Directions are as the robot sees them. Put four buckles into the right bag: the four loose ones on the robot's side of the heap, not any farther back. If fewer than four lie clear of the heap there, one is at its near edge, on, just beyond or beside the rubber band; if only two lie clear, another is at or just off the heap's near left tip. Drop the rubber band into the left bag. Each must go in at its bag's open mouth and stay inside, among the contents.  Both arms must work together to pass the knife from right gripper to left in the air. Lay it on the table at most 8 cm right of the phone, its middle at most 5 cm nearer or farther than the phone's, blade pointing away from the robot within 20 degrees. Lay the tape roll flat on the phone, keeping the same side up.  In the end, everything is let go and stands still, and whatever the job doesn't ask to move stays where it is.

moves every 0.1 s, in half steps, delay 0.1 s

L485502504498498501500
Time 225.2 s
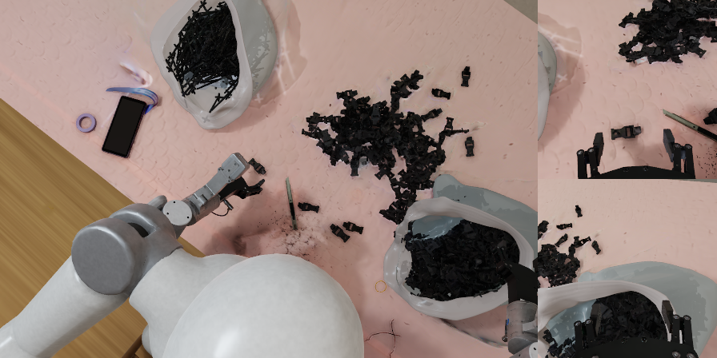C580 R631740256533559573590503456072e546732169 L490774306558561553568500426071e400699220

L474502509497496503500
L444504517495494507500
L422506525493492508500
L396510533492488512500
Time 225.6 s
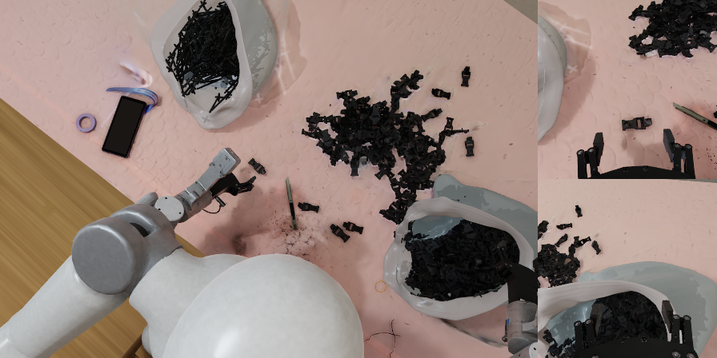C580 R631740256533559573590503456072e546732169 L478775310553566553571500430071e398696219

L384510538489486514500
L377512538487486513500
L378510540487486513500
L373512541487486513500
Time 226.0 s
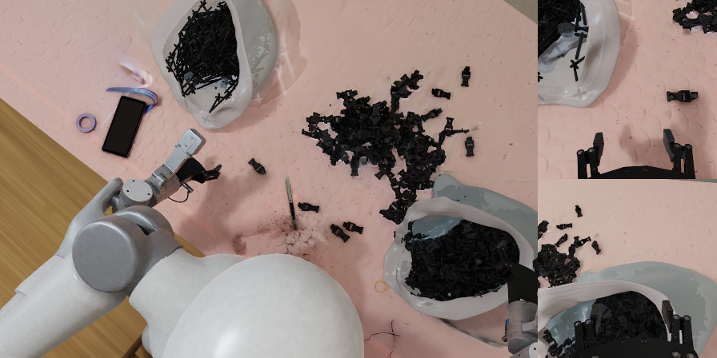C580 R631740256533559573590503456072e546732169 L454777317542575551578499438071e395691221

L376510541489486512500
L375512539487486513500
L375510539487486513500
L376508541486486511500
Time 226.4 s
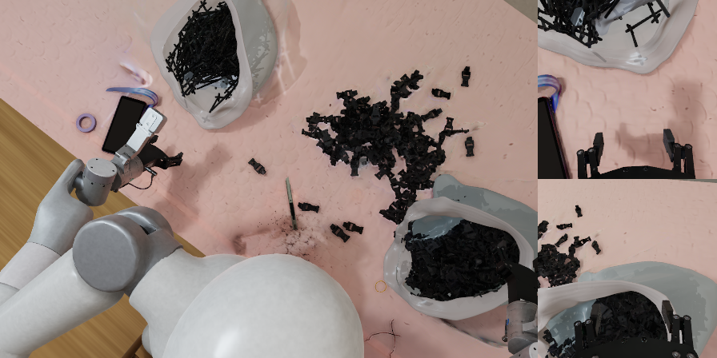C580 R631740256533559573590503456072e546732169 L429780325531583547584499446071e391689226

L378510540486484511500
L378508543488484510500
L379508541486486509500
L378508543486486509500
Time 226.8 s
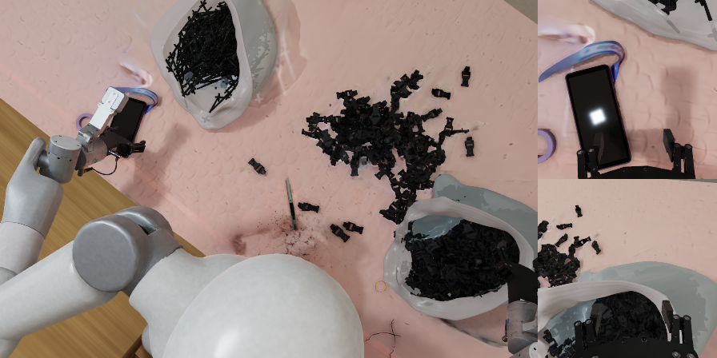C580 R631740256533559573590503456072e546732169 L407782331522589541589500454071e388688233

L379508541486486509500
L394508537487486506500
L407506534487488506500
L433504526491492505500
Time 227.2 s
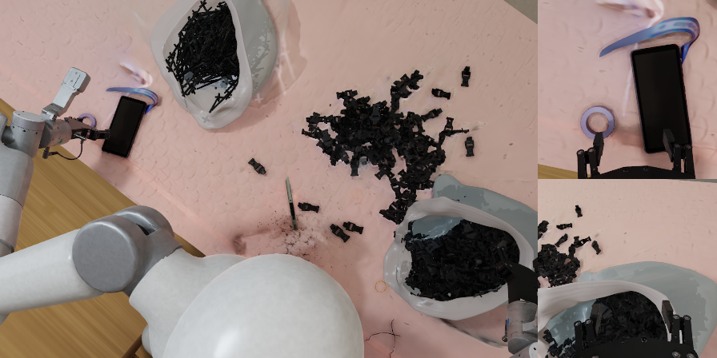C580 R631740256533559573590503456072e546732169 L386784338514593533593499463071e384687244

L455500518495496504500
L481500508
L495500504
hold
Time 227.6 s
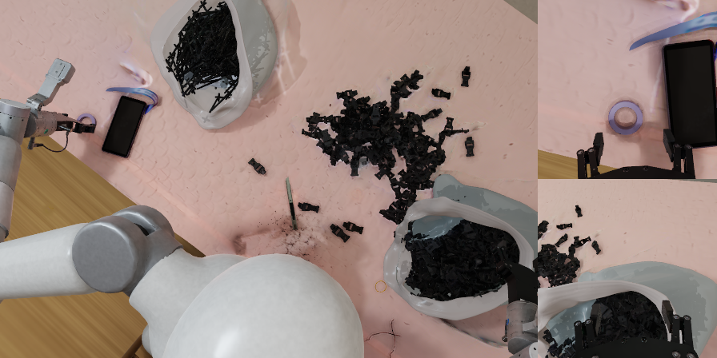C580 R631740256533559573590503456072e546732169 L380784340512594531593500464071e383686250

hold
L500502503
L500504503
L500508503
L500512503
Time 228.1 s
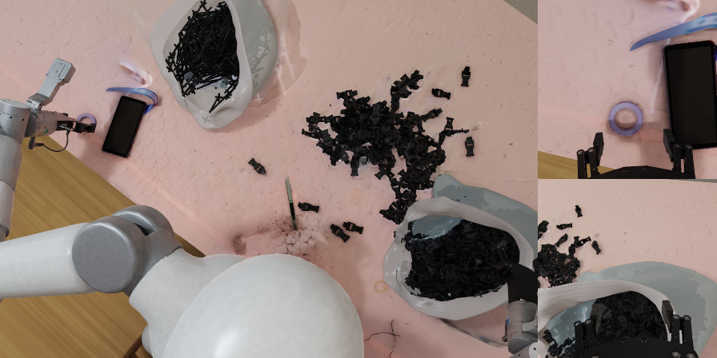C580 R631740256533559573590503456072e546732169 L380785340512594532594500465071e383686250

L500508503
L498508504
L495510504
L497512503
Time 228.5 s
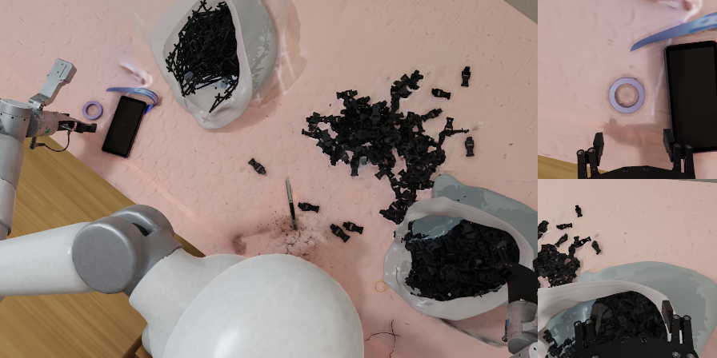C580 R631740256533559573590503456072e546732169 L380787341512594532594500465071e383687251

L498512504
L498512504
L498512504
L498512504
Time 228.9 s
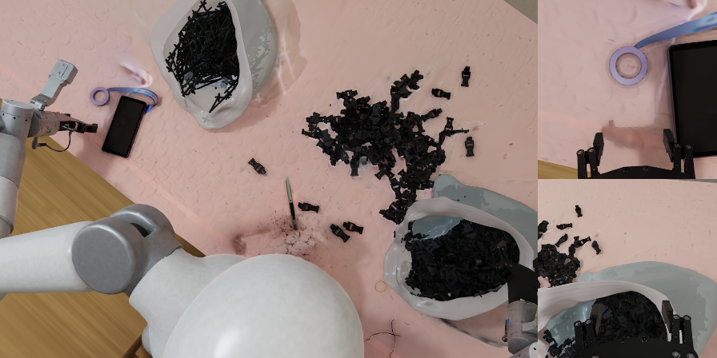C580 R631740256533559573590503456072e546732169 L380789341512594531594500465071e384689252

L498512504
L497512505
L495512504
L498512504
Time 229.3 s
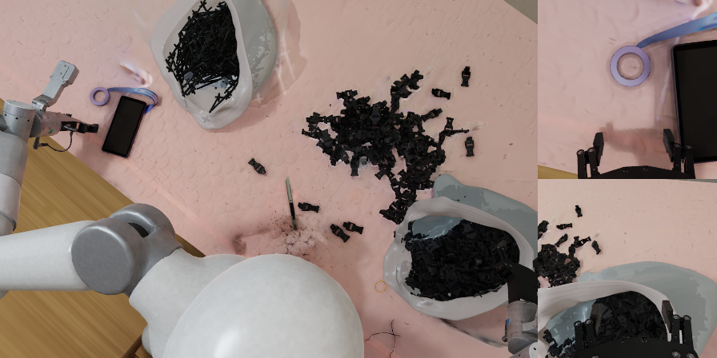C580 R631740256533559573590503456072e546732169 L379792342512594532594500465071e384690254

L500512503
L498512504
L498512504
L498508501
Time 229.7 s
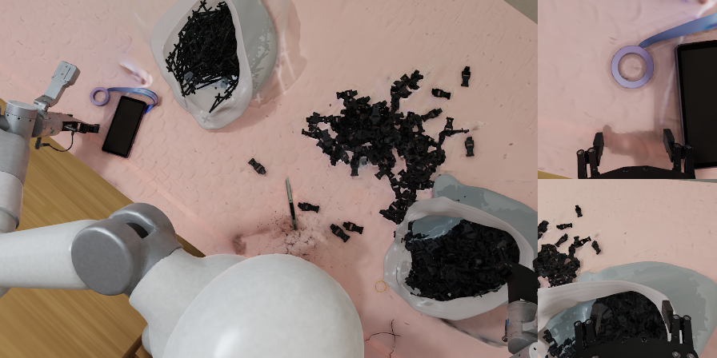C580 R631740256533559573590503456072e546732169 L379794343512594532594500465071e385691255

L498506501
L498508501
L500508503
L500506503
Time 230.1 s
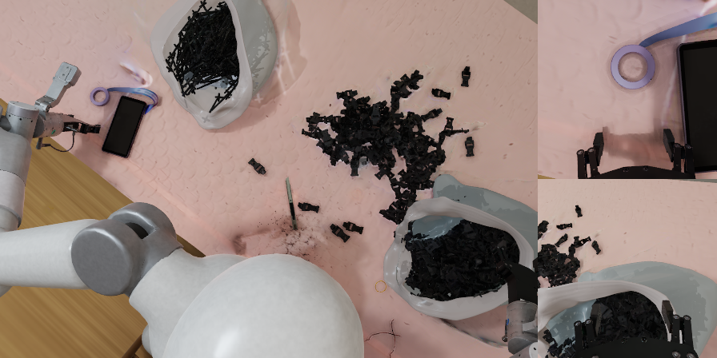C580 R631740256533559573590503456072e546732169 L379795343512594531594500465071e385692256

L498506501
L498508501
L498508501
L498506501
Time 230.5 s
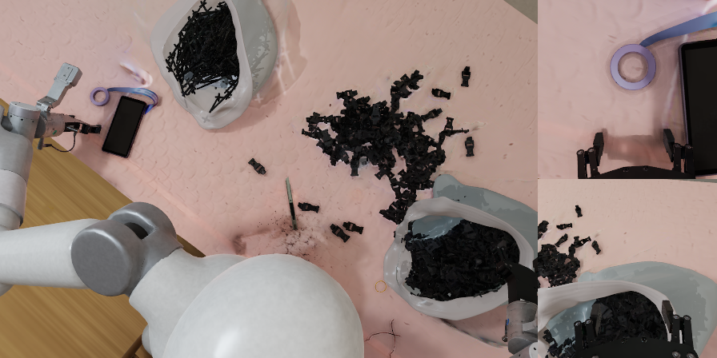C580 R631740256533559573590503456072e546732169 L379796343512594531594500465071e386693256

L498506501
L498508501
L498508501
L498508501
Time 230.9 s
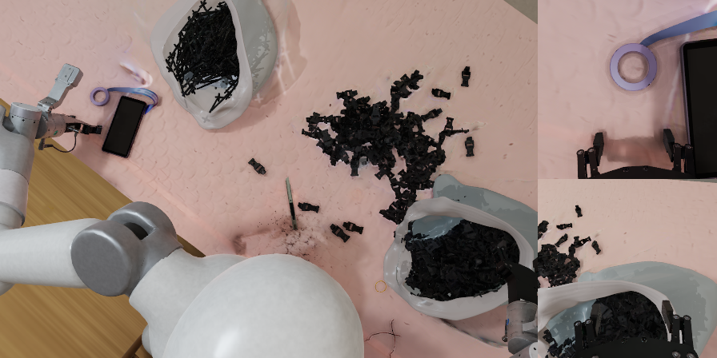C580 R631740256533559573590503456072e546732169 L379798343512594531594500465071e386693257

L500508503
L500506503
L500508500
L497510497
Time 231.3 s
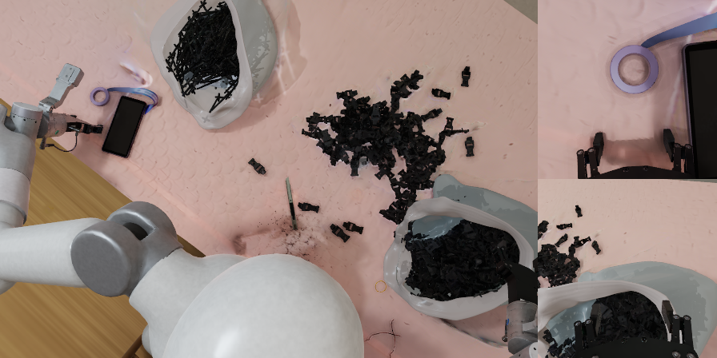C580 R631740256533559573590503456072e546732169 L379798344512594532594500465071e386694258

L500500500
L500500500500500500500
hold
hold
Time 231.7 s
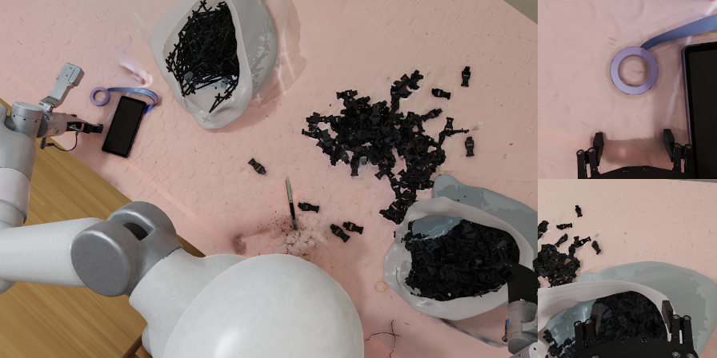C580 R631740256533559573590503456072e546732169 L379798344512594532594500465071e386694258

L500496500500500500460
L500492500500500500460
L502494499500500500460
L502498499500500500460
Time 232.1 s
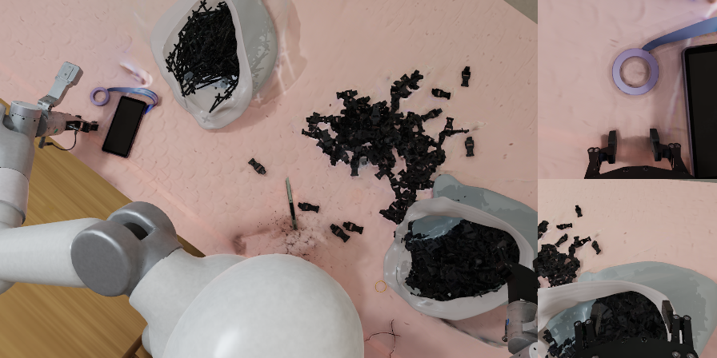C580 R631740256533559573590503456072e546732169 L379797345512594532593500464020e386693257

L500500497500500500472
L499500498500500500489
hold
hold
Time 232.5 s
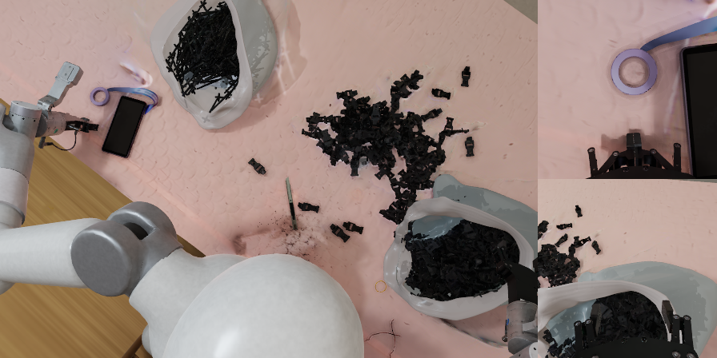C580 R631740256533559573590503456072e546732169 L379797344512594532593500464000e386693257

hold
L501492502500500500540
L501484504500500500540
L509470521500500500540
L517460537500500500540
L527454555500502500529
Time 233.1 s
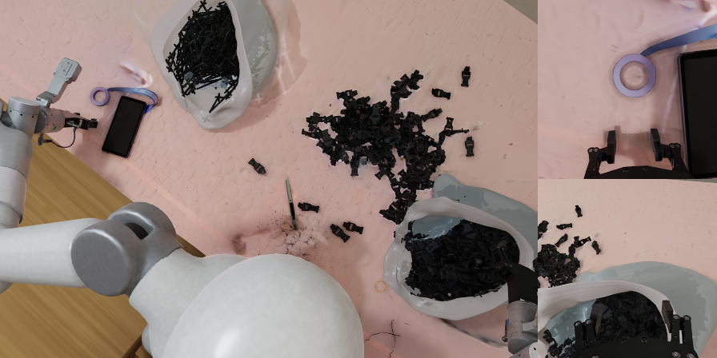C580 R631740256533559573590503456072e546732169 L381792348512594532594500465054e385692259

L528458560500502500516
L524468552
L517480537
L507492518
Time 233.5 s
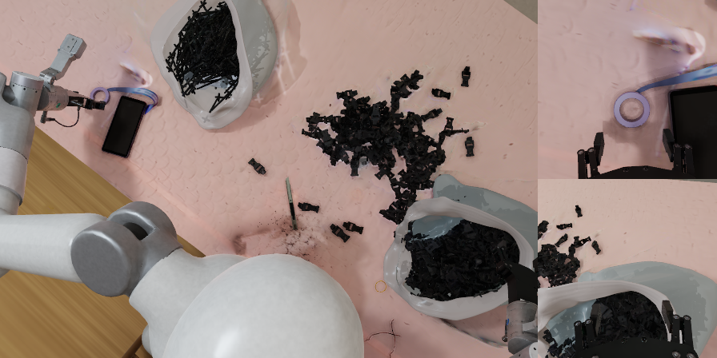C580 R631740256533559573590503456072e546732169 L385785357513594532593499464070e385690264

L502496506
hold
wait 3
L501506502
L503512503
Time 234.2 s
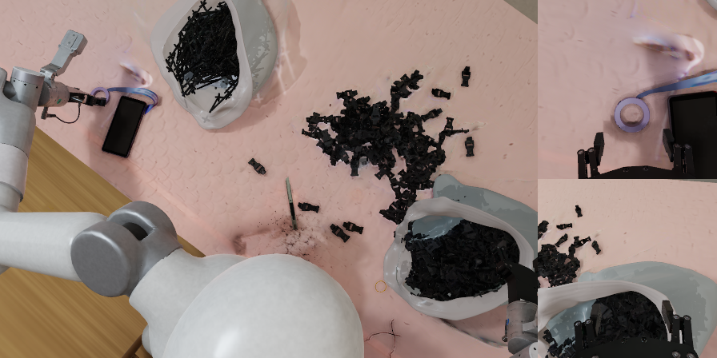C580 R631740256533559573590503456072e546732169 L386785358513594532593500464070e386691266

L505524509
L504534512
L504538515
L504538515
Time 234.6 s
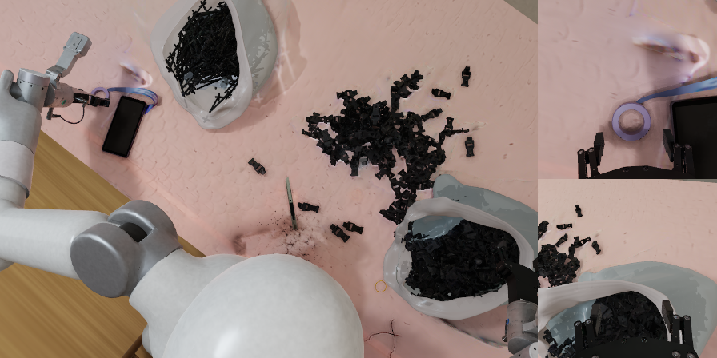C580 R631740256533559573590503456072e546732169 L387792360513594532593499464070e388694269

L504530512
L503522510
L501514507
L501508504
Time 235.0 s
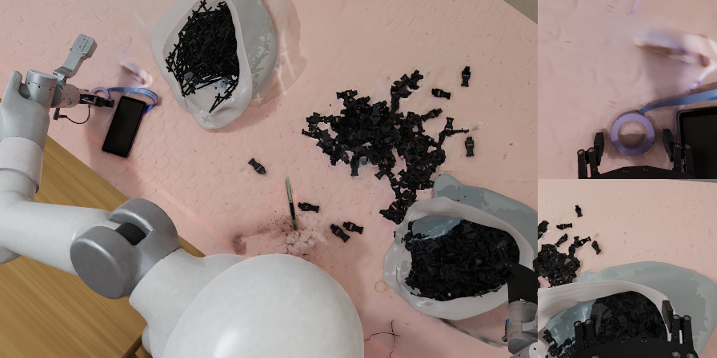C580 R631740256533559573590503456072e546732169 L387796361513594532593499464070e389696271

L500502503501500502460
L498500501501500502460
L500500500500500500460
L499502498500500500460
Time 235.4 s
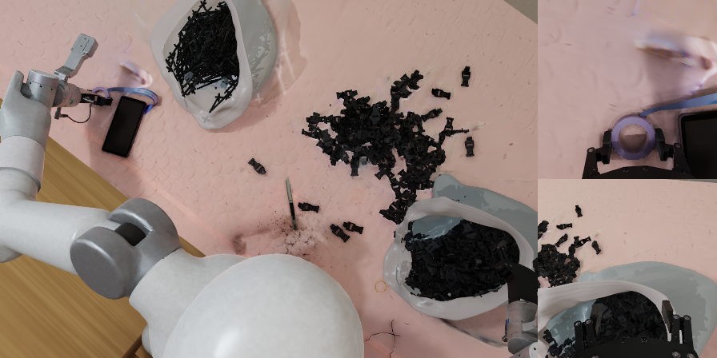C580 R631740256533559573590503456072e546732169 L387796361512594532593500464051e390696272

L500502500500500500460
L500502500500500500460
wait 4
L499492498
L499484498
